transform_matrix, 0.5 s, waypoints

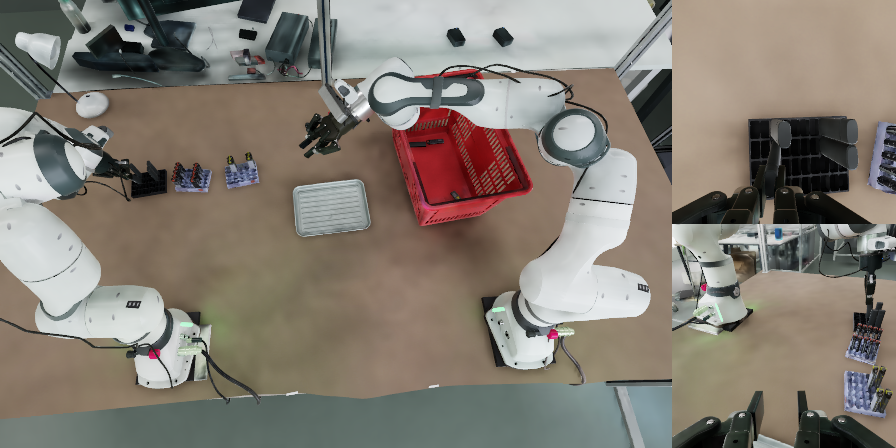R 465 83 272, -34 80 -50, 92 40 0, 33. L 525 716 81, 18 -15 -97, 12 -98 18, 10. Camera -175 15 1166, 41 -1 -91, -5 -100 -1
right matrix: -0.200 0.918 -0.343 0.465 0.458 0.397 0.795 0.083 0.866 0.002 -0.499 0.272; gripper: 0.033
left matrix: 0.976 0.119 0.182 0.525 0.148 -0.977 -0.152 0.716 0.159 0.175 -0.972 0.081; gripper: 0.010

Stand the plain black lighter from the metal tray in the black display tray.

right matrix: -0.201 0.918 -0.343 0.465 0.459 0.397 0.795 0.083 0.866 0.003 -0.501 0.272
left matrix: 0.982 0.131 0.136 0.522 0.146 -0.983 -0.113 0.716 0.119 0.131 -0.984 0.079; gripper: 0.000
